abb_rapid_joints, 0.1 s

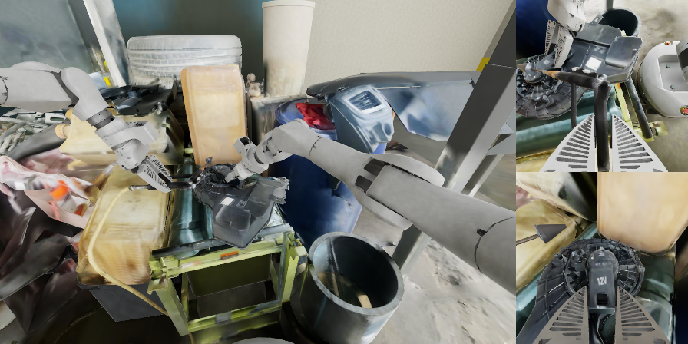R joints 17 -6 -62 -51 52 -49 6, 759 124 725, 52 48 -71, 67 -74 0, 48. L joints -67 56 135 -66 -48 -5 -72, 586 315 813, 8 -42 -90, -100 -2 -8, 26. Base. Camera 46 24 1221, 84 0 -55, 0 -100 1
T_ROB_R: MoveAbsJ [17.3,-5.7,-61.6,-51.3,52.4,-49.0,5.6], vmax, fine, tool0;
T_ROB_R: g_MoveTo 48.1;
T_ROB_L: MoveAbsJ [-67.2,55.7,135.2,-66.0,-47.6,-5.2,-72.4], vmax, fine, tool0;
T_ROB_L: g_MoveTo 26.4;
Set_base [0.0,0.0,0.0];

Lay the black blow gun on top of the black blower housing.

T_ROB_R: MoveAbsJ [17.3,-5.6,-61.7,-51.0,52.3,-48.7,5.7], vmax, fine, tool0;
T_ROB_R: g_MoveTo 3.9;
T_ROB_L: g_MoveTo 0.4;
